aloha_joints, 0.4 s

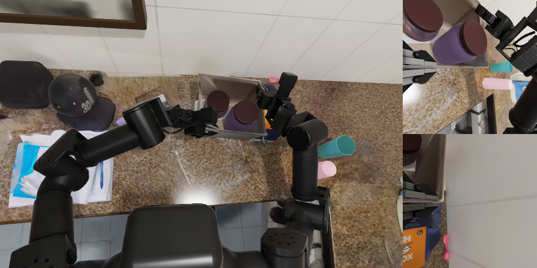R joints -18 -37 -3 -106 -68 63 -27, 580 -343 202, 82 7 -57, -1 -99 -14, 7. L joints -54 20 -63 -107 27 52 -41, 403 -146 202, -2 -76 -64, -99 10 -9, 6. Camera 161 -7 992, 27 -11 -96, -3 -99 11
[-0.949, 0.354, -1.097, -1.866, 0.468, 0.908, -0.708, 0.06, -0.314, -0.650, -0.057, -1.856, -1.190, 1.093, -0.470, 0.07]

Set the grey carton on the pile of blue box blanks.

[-1.024, 0.155, -1.139, -1.584, 0.418, 0.829, -0.749, 0.00, -0.401, -0.740, -0.018, -1.672, -1.106, 1.042, -0.279, 0.00]
